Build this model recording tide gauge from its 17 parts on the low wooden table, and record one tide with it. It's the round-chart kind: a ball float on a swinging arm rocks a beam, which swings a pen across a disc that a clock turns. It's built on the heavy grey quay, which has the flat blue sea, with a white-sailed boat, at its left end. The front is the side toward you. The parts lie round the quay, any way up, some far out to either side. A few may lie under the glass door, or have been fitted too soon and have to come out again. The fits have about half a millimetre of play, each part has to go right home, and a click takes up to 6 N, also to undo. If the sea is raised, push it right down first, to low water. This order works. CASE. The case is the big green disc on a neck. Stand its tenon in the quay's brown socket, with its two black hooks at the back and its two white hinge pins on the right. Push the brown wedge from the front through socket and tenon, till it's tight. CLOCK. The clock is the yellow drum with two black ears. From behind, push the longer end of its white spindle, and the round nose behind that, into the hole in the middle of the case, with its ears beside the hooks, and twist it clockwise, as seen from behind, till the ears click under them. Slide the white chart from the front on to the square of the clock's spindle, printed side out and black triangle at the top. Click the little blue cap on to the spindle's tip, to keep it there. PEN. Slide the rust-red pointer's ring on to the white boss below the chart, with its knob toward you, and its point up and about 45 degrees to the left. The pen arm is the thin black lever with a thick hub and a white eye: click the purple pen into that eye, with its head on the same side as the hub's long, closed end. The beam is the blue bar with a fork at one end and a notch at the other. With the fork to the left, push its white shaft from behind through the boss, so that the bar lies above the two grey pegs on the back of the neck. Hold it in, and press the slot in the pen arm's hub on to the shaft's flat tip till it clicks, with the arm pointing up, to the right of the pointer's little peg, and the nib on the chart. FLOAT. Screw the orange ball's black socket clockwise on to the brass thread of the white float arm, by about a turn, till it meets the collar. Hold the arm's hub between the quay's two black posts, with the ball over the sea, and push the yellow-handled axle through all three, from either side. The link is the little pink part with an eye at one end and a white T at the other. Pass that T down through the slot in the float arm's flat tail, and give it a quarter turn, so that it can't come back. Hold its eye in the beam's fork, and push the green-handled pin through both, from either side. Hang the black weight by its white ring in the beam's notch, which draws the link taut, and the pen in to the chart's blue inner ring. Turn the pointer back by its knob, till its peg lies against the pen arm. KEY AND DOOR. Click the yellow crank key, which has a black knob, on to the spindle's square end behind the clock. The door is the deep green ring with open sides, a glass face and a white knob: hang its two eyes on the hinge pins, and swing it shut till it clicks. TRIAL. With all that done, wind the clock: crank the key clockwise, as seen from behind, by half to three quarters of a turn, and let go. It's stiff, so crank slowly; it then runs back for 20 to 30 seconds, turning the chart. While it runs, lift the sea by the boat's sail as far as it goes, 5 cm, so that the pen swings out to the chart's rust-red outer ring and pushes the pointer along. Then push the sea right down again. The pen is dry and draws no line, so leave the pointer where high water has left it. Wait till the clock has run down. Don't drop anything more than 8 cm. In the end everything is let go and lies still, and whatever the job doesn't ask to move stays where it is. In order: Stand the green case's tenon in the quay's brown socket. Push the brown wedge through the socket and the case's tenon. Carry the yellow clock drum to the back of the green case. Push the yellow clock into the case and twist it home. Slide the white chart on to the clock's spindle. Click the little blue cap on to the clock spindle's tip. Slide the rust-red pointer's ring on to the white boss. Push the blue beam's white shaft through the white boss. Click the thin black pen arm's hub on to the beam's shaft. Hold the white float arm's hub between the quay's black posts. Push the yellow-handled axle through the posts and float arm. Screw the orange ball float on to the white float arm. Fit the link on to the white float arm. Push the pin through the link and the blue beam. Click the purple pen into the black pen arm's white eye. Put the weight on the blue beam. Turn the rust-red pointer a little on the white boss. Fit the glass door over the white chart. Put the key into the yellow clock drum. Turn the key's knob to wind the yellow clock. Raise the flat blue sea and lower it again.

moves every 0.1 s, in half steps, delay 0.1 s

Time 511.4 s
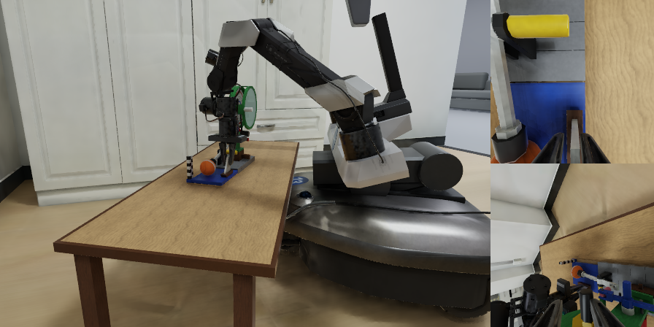C514 R475511546476565428524576561027 L487560493500600500595500469017

L500436506
L495432507
L496456505
L497480503
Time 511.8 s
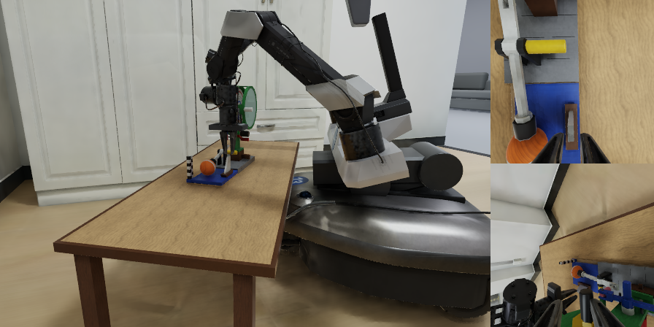C514 R475511546476565428524576561027 L487550494500600500595500468017

L500494500
hold
hold
R506484517 L507480509507502514500
R510470534 L514462519516506526500
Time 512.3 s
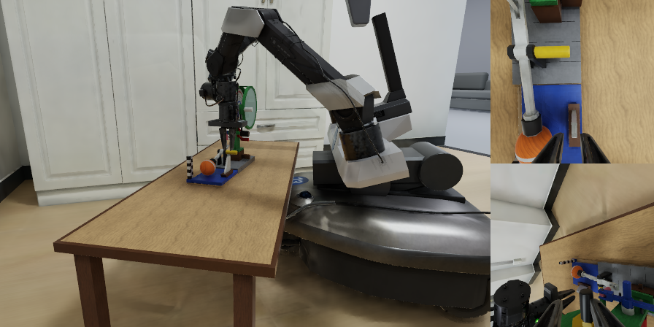C514 R475511546476565428524576561027 L487549494498600501595502468017

R512458546 L521444528522510532500
R510454551 L519436529525510534500
R506468535 L521440528524510531500
R499486519 L520444525524510531500
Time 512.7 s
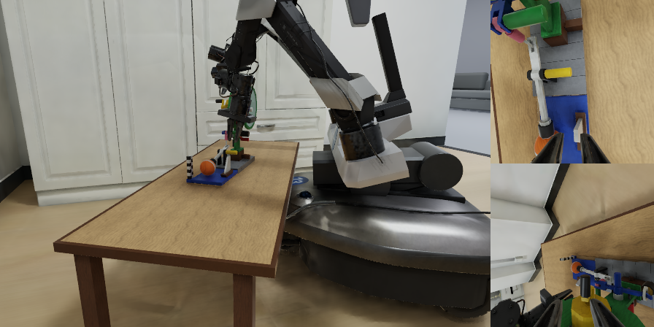C514 R478505553477565428524576561027 L491541498479597514591524465017

R500496506 L519450527524510531500
L522456526522510530500
L522462526522510530500
L525468525522510530500
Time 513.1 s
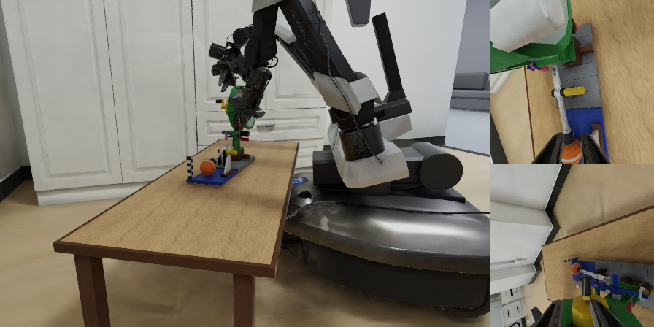C514 R478503554475565428524576561027 L494533503461587529581548465017

L525478523520510530500
L525484523519510529500
L518492514510506517500
L516496513511506515500
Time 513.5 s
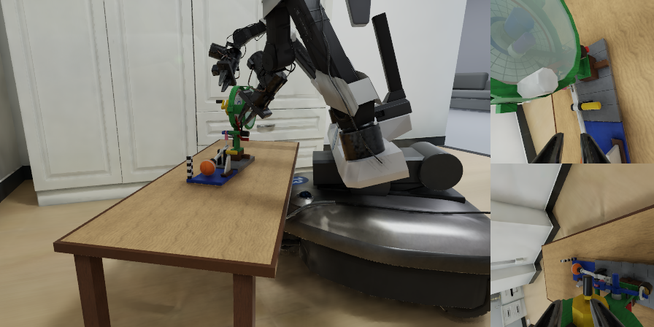C514 R478503554475565428524576561027 L498529507447573543567567469017

L514496514512506518500
L517502511511506515500
L512504507505504509500
L510504508504504510500
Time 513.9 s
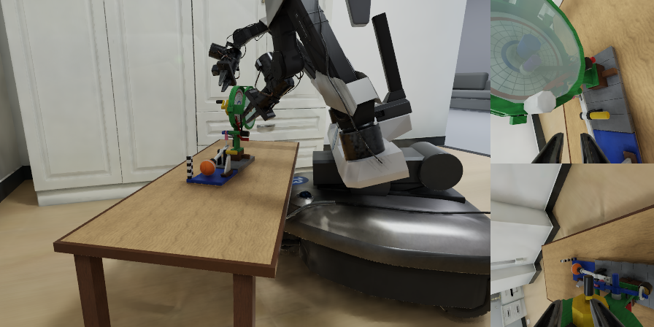C514 R478503554475565428524576561027 L500527510441563550559576473017

L511500511507504514500
L515504510507504514500
L515506510507506514500
L510506506503504508500
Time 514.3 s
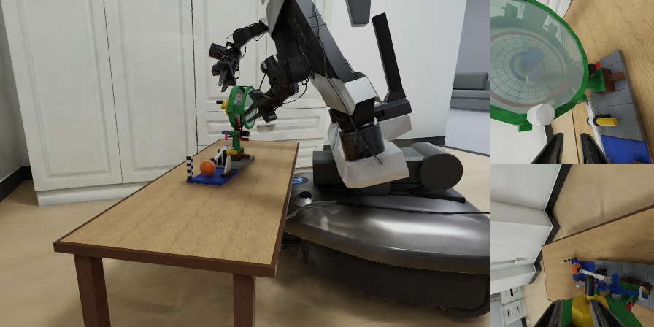C514 R478503554475565428524576561027 L501526512436554555551583477017

L508510501
L504504501
hold
hold
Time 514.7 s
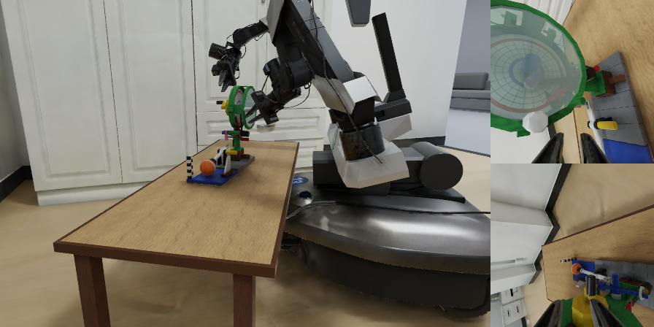C514 R478503554475565428524576561027 L502527513436552556549584477017

hold
hold
hold
hold
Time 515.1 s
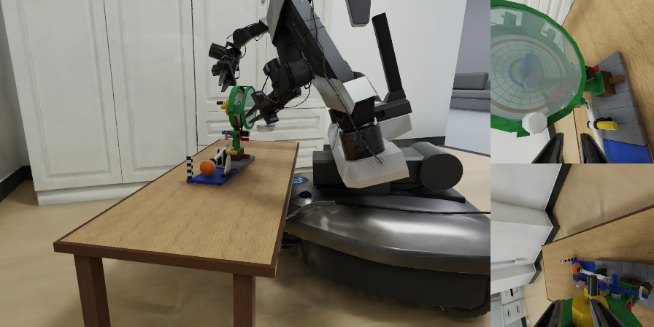C514 R478503554475565428524576561027 L502527513436553556549584477017

hold
hold
hold
hold
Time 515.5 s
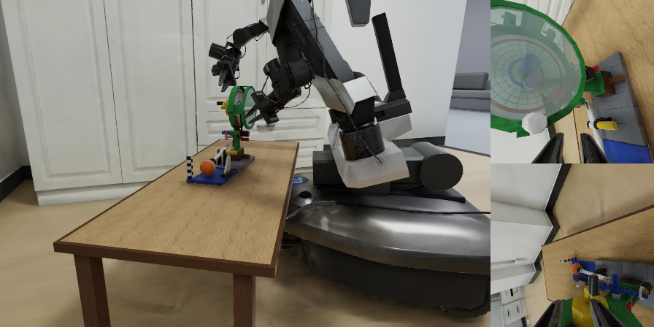C514 R478503554475565428524576561027 L502527513436553556549584477017

hold
hold
hold
hold
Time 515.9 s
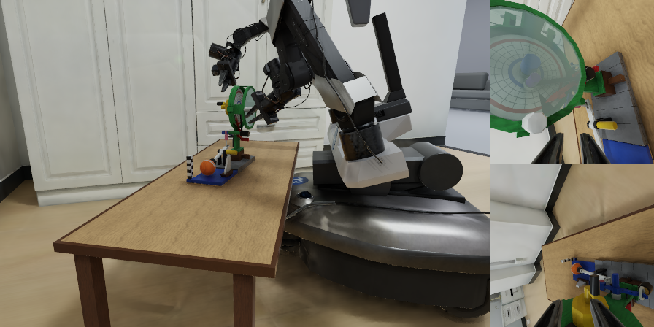C514 R478503554475565428524576561027 L502527513436553556549584477017

hold
hold
hold
hold
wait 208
done
